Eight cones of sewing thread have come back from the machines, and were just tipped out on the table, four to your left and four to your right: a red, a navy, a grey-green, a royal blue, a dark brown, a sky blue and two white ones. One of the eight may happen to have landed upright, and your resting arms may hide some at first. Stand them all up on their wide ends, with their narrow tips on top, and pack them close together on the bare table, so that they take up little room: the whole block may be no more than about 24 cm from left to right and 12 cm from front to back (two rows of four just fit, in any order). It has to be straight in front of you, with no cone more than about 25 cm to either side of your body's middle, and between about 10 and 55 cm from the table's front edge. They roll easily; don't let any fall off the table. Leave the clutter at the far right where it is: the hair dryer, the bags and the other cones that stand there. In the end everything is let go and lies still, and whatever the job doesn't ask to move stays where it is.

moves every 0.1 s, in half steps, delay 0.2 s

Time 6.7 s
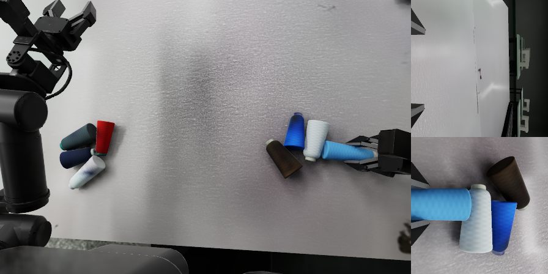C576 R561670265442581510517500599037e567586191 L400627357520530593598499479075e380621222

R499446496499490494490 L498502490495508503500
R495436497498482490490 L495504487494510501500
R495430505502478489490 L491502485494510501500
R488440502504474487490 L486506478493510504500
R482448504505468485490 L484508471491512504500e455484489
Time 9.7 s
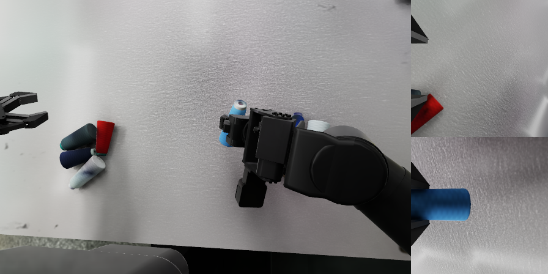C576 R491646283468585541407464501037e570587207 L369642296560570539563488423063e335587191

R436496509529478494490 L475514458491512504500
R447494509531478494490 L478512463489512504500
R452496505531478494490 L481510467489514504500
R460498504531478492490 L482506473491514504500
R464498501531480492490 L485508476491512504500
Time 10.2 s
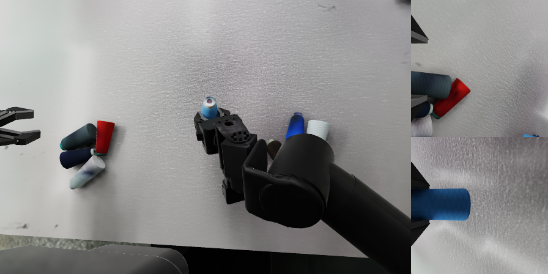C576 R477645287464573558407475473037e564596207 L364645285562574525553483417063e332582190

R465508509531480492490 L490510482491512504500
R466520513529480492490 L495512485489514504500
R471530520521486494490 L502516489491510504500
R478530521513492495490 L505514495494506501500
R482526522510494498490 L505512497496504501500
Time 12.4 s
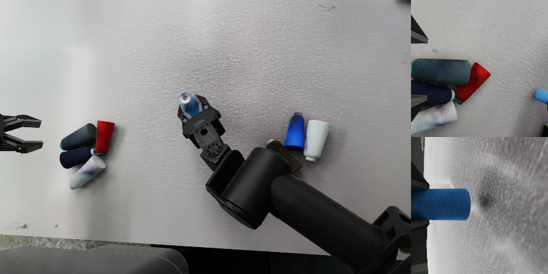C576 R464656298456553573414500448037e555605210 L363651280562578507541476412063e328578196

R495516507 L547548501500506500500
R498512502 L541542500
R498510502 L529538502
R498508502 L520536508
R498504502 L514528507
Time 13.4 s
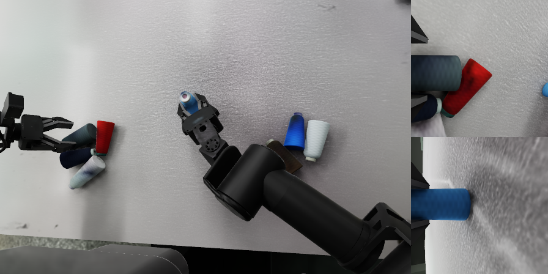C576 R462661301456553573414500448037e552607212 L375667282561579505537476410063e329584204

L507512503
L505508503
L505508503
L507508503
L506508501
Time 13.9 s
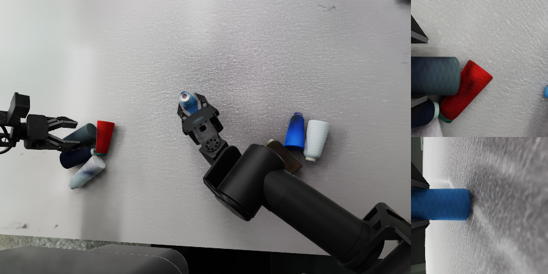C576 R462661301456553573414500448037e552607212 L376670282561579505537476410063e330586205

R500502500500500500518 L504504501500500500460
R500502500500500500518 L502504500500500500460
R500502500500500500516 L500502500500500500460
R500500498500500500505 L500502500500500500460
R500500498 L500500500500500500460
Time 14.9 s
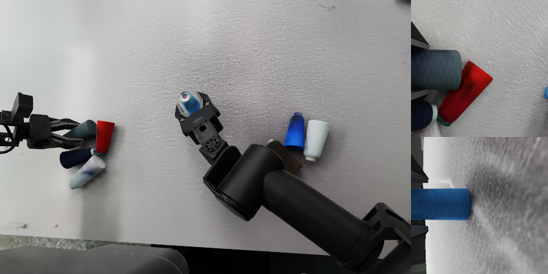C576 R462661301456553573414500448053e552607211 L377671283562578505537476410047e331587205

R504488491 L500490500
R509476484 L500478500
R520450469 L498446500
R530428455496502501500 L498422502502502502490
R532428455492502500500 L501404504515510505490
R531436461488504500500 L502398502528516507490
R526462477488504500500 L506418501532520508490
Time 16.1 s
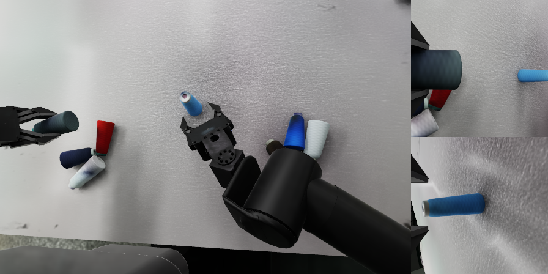C576 R472644288458563566412491453053e565595208 L379644284557580519521508403048e328577193

R533500489486506501500 L527502501533518510490
R536502489488506500500 L529502500531520512490
R540502488487506498500 L531500500531520512490
R544502485485506499500 L535500501531520512490
R546500485487506498500 L537502501531518512490
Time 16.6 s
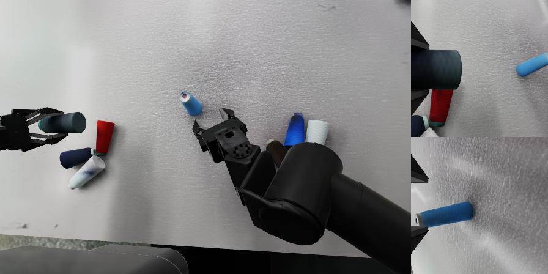C576 R480645284461571559410485459053e569589208 L385644285553578534502538408047e330577189

R546502483487506498500 L539502502531520512490
R543504481485506499500 L539502502531520512490
R544504483485506499500 L539500502529520515490
R546502483485506499500 L539500502529520515490
R547504482487506498500 L540498504531520514490
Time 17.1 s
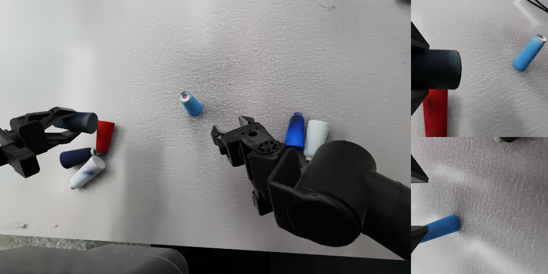C576 R490645280464578551408480466053e576576208 L393645287551572547482562424047e330577189

R547504480487506498500 L539500502529520515490
R544506477485506497500 L540500504530520517490
R544508477485506497500 L540500506530520517490
R544508477484508499500e492342622 L540498504530520517490
R547504482485510499500e488312653 L540498504530520517490
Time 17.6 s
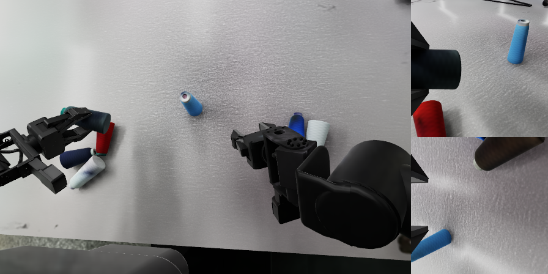C576 R501646276467584543406478473053e582558212 L402646288549566557460576448047e329578191

R544506475484508499500e482296677 L540498504528520517490
R544508467480508500500e474300676 L540498506528520517490
R550510466478510500500e466298678 L540498506528520519490
R558510464477512498500e460298679 L538500507528520519490
R564510463477514498500e454298678 L536500507526520519490
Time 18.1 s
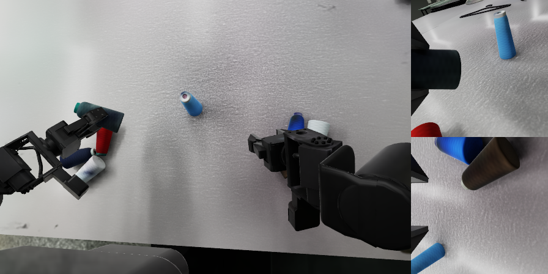C576 R510646273471588538405477481053e582550209 L411646289550558565440577478047e330582194

R566510462477514496500e450304679 L536500507526522519490
R568510462478514494500e446312678 L536500507526522519490
R568510462478514494500e443324674 L536500507524522520490
R564510461478512494500e441344667 L538500507524522520490
R560512462483512495500e442370650 L536500507524522520490
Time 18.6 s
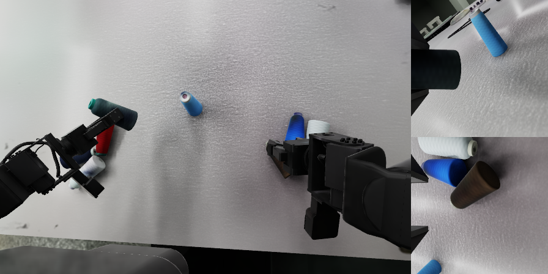C576 R521647268475591532403475494053e582537212 L420646291553551568425566509047e333588197

R553510469489512494500e449402622 L536500505524522520490
R542506475495514495500e456428598 L534498506523524522490
R537504482499516496500e461438589 L532500506523526522490
R533504481500516498500e464446585 L528498509522526520490
R531502484502514498500e467452582 L524500506520526520490
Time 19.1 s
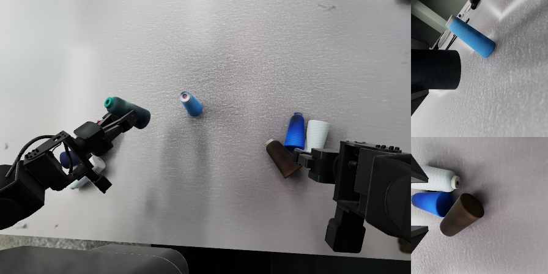C576 R534648262482595527403479508053e578522219 L428647292557547567419545537047e335593202

R527502484506514499500e470460577 L522498506518528521490
R524502485508514500500e474468574 L519498504518528521490
R520504486508512500500e480476573 L515496505518530521490
R516502489508512498500e483482571 L515496503516532519490
R511506492508512500500e489494567 L518504511514532520490
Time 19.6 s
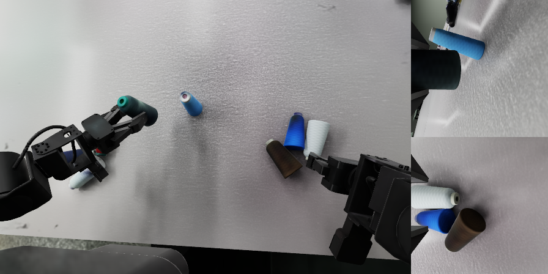C576 R541649259486593534404479519053e577519218 L434648292564548560425522563047e335594210

R509510494511510502500e493504567 L525514515514532518490
R504514497508506500500e497510566 L529524521511524512490
R502514498504504499500e495510566 L529526521505516507490
R500512502502504502500e495508566 L525524515503512504490
R502510502502504502500e495504566 L519518515503508504490
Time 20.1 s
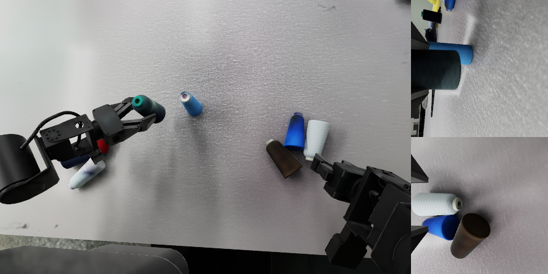C576 R543650259489590543406477524053e578522216 L440652295571552547442505581047e337597218

R500508502e493502567 L514516511503506504490
R500506500502502500500e493500567 L512510508
R502504502e493498567 L507508507
R502504500e491496567 L507506507
R502504500e491494567 L507506507502502500490
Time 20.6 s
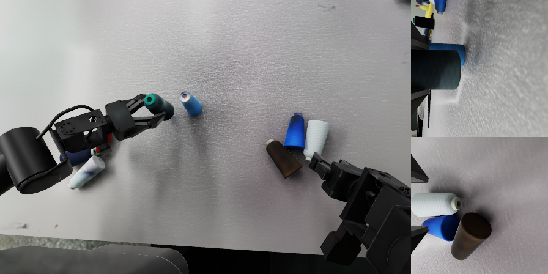C576 R542652260489589545407475526053e579526216 L444656297572553544447502585047e342601222

R500504500e491496567 L507506507
R500504502e490494565 L505506507
R500504502e490494565 L507504507
Re490494565 L505502505
Re490492565
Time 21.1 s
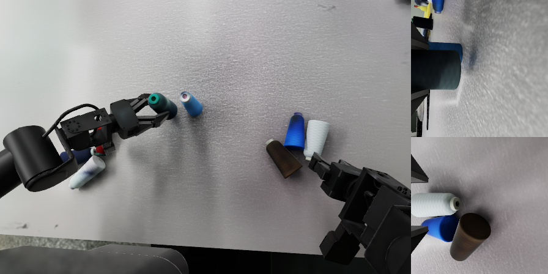C576 R542653260489589545407475526053e580527216 L445658298573553544448502585047e343603223

Re490490565
Re490490565
Re490490565
R494528511 L507508507
R488552521500498500500 L514516509
R488544521 L513516506
R499536516e507548482 L507514503
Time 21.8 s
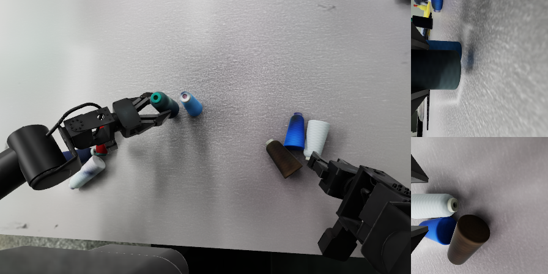C576 R542657261490589545406476526053e581531215 L447660299573553544448501585047e345604224

R505536513e504544481 L503514504
R503526516 L502512502
R505522513 L502508502
R505522507 L502508500
R503516505 L500506500
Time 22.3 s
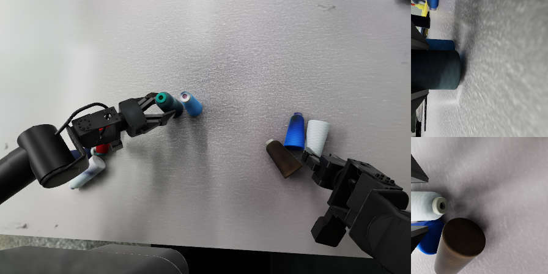C576 R541666264489589545406476525053e582542213 L448663300573553544448501585047e347606224

R501512506
R499512506
R500510508e500516490
R499506506e500512490
R504506507
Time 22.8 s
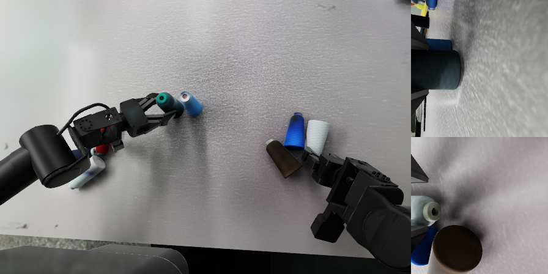C576 R542670265489589545406476525053e582547213 L448664300573553544448501585047e347606224

R504508507
R503508504
R500506502500500500460 L500500500500500502519
R500502502500500500460 L500502500500500500519
R500500500500500500460 L502500502500500500517
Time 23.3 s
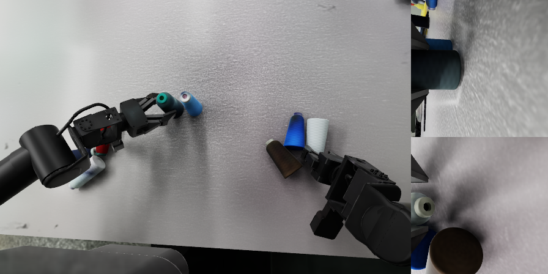C576 R542672266489589545406476525048e582549213 L448664300573553544448501585048e347606224

R500500500500500500460 L500502500498500500505
R500500500500500500460
R500500500500500500460
hold
R502500502500500500514
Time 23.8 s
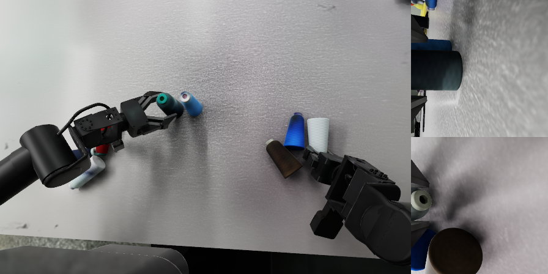C576 R542672266489589545406476525041e582549213 L449664300573553543448502585065e348606225

R504500501500500500514
R507500507494488499513
R507500513487478498500
R511496526491480496500
R507496525495484497500
R502498518494486499500
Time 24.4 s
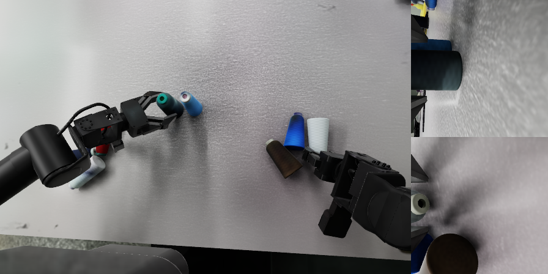C576 R544673266486592537404478517054e582549213 L449664300573553543448502585065e348606225

R501498516494486499500
R502498520496488499500
R502500518496488499500
R501500514498492498500
R500498512
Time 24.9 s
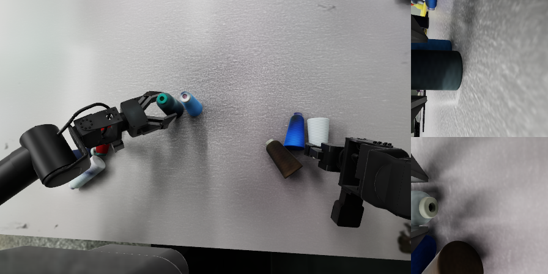C576 R544673269483594529402481507054e582550215 L449664300573553543448502585065e348606225

R499498506500500500460
R501498504500500500460
R500500502500500500460
R500500502502500500460
R500500502502500500460
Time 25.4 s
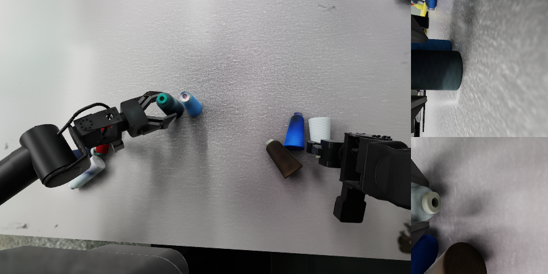C576 R544673270483595528402481505042e582551216 L449664300573553543448502585065e348606225

R500500498500500500460
hold
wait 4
R500488500 L493488495
R500478500 L486476493
R501448504498502502490 L466450482500498502500
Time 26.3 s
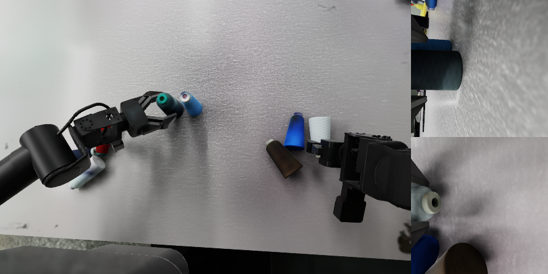C576 R544673271483594528402481505042e582550215 L449664300573553543448502585065e347605224

R500422508 L451430471498496502500
R496402513494508509490 L449430469497492505500
R490396512485514517490 L452442473493488505500
R488412523483518520490 L465466476491486506500
R483432526484520522490 L471486485493484507500
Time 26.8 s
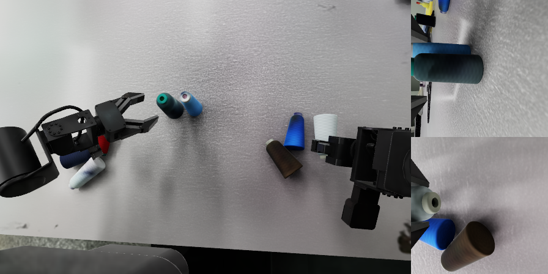C576 R543657269479595522404476512042e582540212 L439650295570556545444503583065e337596222

R478462525482520522490 L474498483491486506500
R474484525480520522490 L472502483491486506500
R466494525480522522490 L468504482491484508500
R463496528480522522490 L465504478491484506500
R456498527478520525490 L463504477491486506500
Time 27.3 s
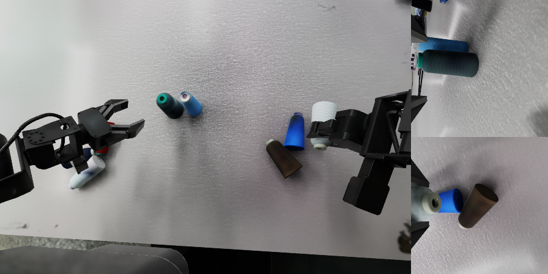C576 R537645273463592510415461535042e582541213 L431647291560563550433506574065e332590219

R452500528478520525490 L461506477491486508500
R452498528478520523490 L461504477491484508500
R452498526478520523490 L461504477491484506500
R452498528478522525490 L461504477491486506500
R452500526478522525490 L459504478491486506500
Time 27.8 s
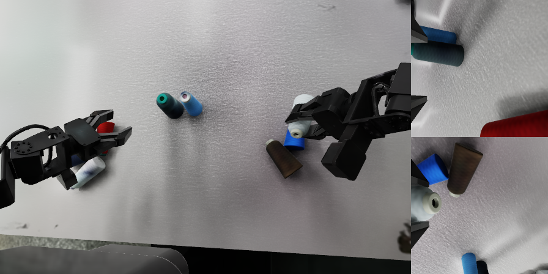C576 R525644279445583501433455559042e582552220 L422648285549570552423507563065e328583217

R452502524478522523490 L461504477491484506500
R452500524476520523490 L460506475491484508500
R452500524476520523490 L460506475491486508500
R452500524478522523490 L460506475491486506500
R451500522478522525490e489524525 L460506475491484506500
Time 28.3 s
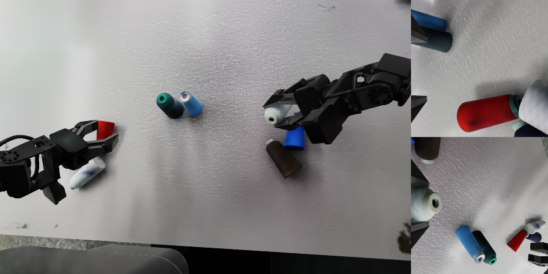C576 R512643286428569498457457579042e580562226 L412648280537576552414507551065e324573216

R451500522476520525490e487524525 L460506473489484506500
R454498527478520523490 L462504475489486506500
R452498526478520523490 L463504477491486508500
R457500521478520523490 L465506478491486508500
R460500516476520523490 L469508476489486506500
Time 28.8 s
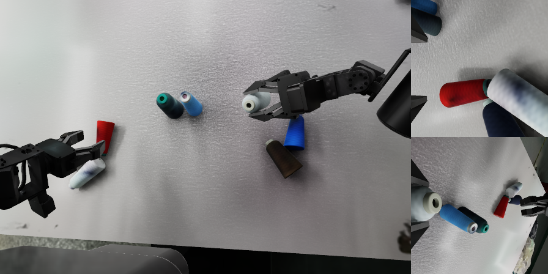C576 R500642292414551501482468593042e577570230 L402649275526582551408506538065e320560220

R468500514476522523490 L474506481489486506500
R472500514476522525490 L478504482489486508500
R470512512476522525490 L484506489491484506500
R463522509478522523490 L489508496493484505500
R460530506483516518490 L493512504495488505500
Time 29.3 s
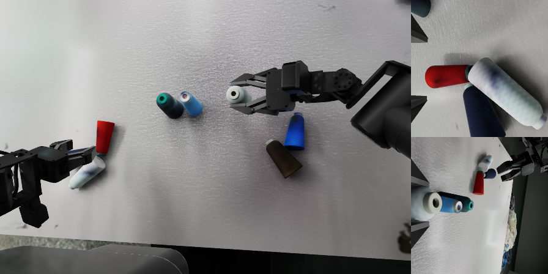C576 R492642297406533510506488599042e573576232 L395650270514588546403503525065e320554223

R466532505488508511490 L497512507496492503500
R473528505493506507490 L498510509498494500500
R479522506495506507490 L499510506498496500500
R480518504495506505490 L497508505
R487512505497504505490 L499506504500496502500
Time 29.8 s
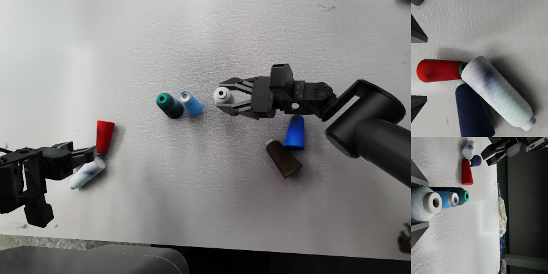C576 R484648299404523517518501598042e569585234 L394653270508590543402501518065e321563219

R489508504 L498506502e504518491
R490508502 L500506502
R490506502 L498504500
R492508502 L498504500
R493508504 L498506500
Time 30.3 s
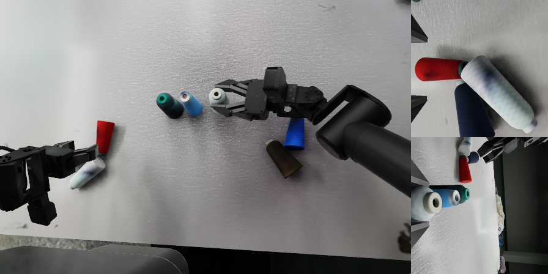C576 R480651299404521518520503598042e566588234 L394654271507590543401500516065e322567217

R493508504 L498506500
R495504503 L500504500
R496500501
hold
hold
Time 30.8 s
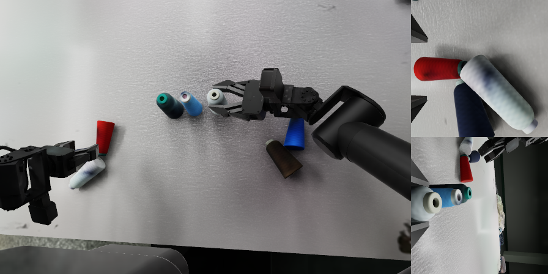C576 R479653300404521519520503598042e564590235 L394654271507590543401500516065e322569216

hold
R488510502 L500528510
R480520504 L502552518
R484516503 L503538514
R495512503 L505530513
R498510502 L503534516
R498510500 L503538514
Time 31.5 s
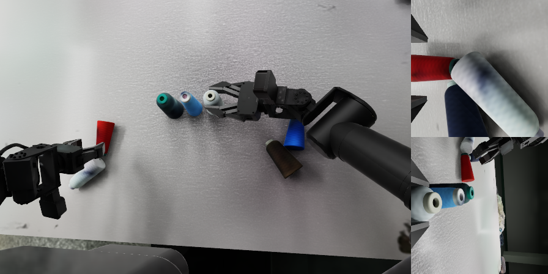C576 R476655300404521519520503598042e562593236 L394662274507590543401500516065e325577213

R498508500 L502526510
R498506500 L501520506
R498504498 L501518506
L501518506
R500502500 L503514505
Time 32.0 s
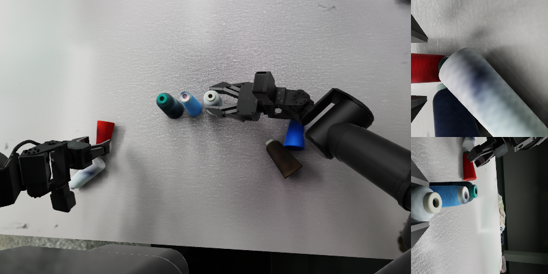C576 R476657300404521519520503598042e561594236 L395669277507590543401500516065e328584212

R498502500 L501512504
L501510504
L501508504
L503508504
L500508502
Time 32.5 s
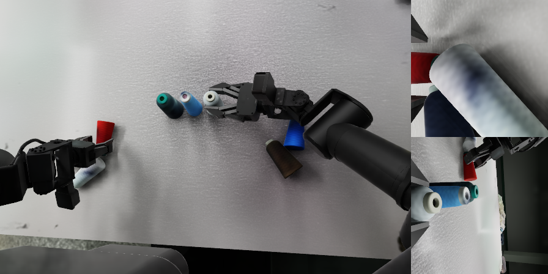C576 R476658300404521519520503598042e560594237 L395672278507590543401500516065e330587212

R500502500500500500517 L500506500498500500460
R500502500500500500517 L500504500498500500460
R500502500500500500516 L502500502500500498460
R500502500500500500505 L500500500500500500462
L500500500500500500462
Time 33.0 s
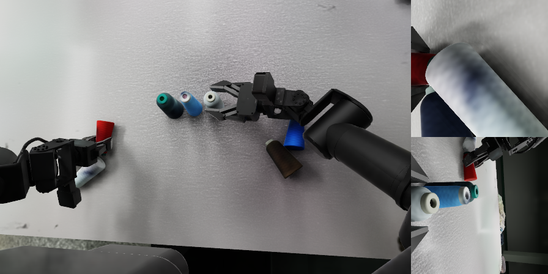C576 R476658300404521519520503598056e560594237 L395673278507590542401500516039e331588212

L500500500500500500462
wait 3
R508488498 L500488500
R518476496 L500478500
R540448494495504497500 L498448502500498500490
R554426493493506495500 L498424502500498498490
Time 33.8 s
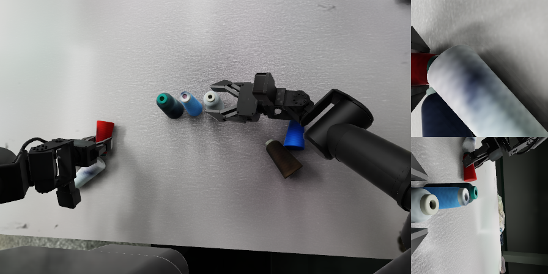C576 R476657300404520519520503598058e562592236 L395672278507591542401500516039e330586212

R556424495490510490500 L501404506496490489490
R548436495483514487500 L503398505490482482490
R534460495481516485500 L502416508488478480490
R522482500481518485500 L504438507486476478490
R516494497479516486500 L507468507485476476490
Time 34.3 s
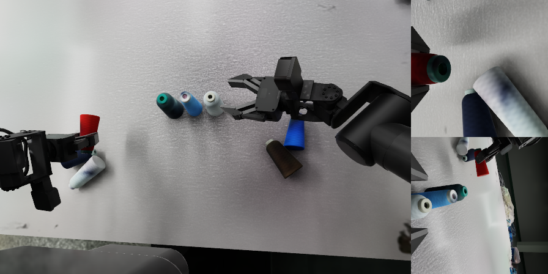C576 R489643298408531524529513595058e575575229 L396652278512592536401511505039e324573216

R518498496479516486500 L508486509485476476490
R522498500480518483500 L507500507483476477490
R524498499480518483500 L508502511483476477490
R528498498481516485500 L514502511483474475490
R530498496481516485500 L517500515485474476490
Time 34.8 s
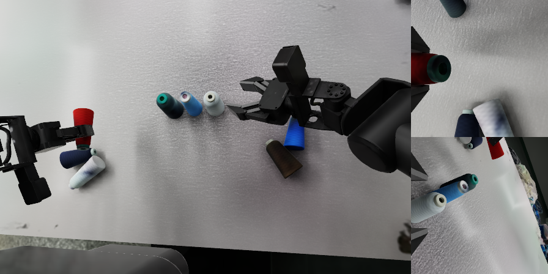C576 R494643296418548530546526585058e579564225 L399646279526593526407532481039e321563219

R532500496480518483500 L518498517485474476490
R530500498480516483500 L519500515483474475490
R530500498481516485500 L519500515483474475490
R531498500481518485500 L519500515485474474490
R532500496480518483500 L519500515485474474490
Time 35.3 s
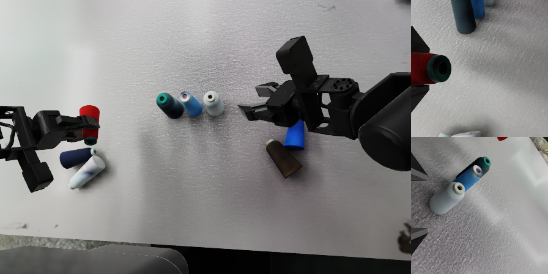C576 R502645295430565531562534571058e581557222 L404646282541589520424546455039e323571216

R532500498480516483500 L519502515483474475490
R532500498481516485500 L519500515483474475490
R531500500481516485500 L521500514483474475490
R533502500480516483500 L519500513483474475490
R533500502482516483500 L519500513485474474490
